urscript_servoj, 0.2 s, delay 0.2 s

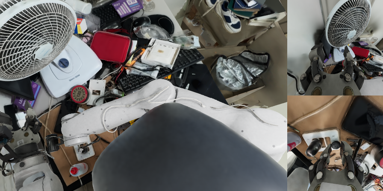R joints -17 -107 -7 -50 -21 6 64, 386 186 36, 12 19 -97, 91 -41 3, 28. L joints 83 -64 -91 -138 61 7 -43, 474 210 413, 96 -26 -4, -26 -97 0, 60. Camera 166 -6 1009, 18 -15 -97, -63 -78 0
servoj([-0.2971, -1.8617, -0.1222, -0.8671, -0.3680, 0.1085, 1.1221]) # right
rq_move(196) # right
servoj([1.4462, -1.1213, -1.5874, -2.4143, 1.0560, 0.1287, -0.7495]) # left
rq_move(128) # left

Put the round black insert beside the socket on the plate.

servoj([-0.3154, -1.8945, -0.1328, -0.8064, -0.3738, 0.0878, 1.1031]) # right
rq_move(224) # right
rq_move(124) # left
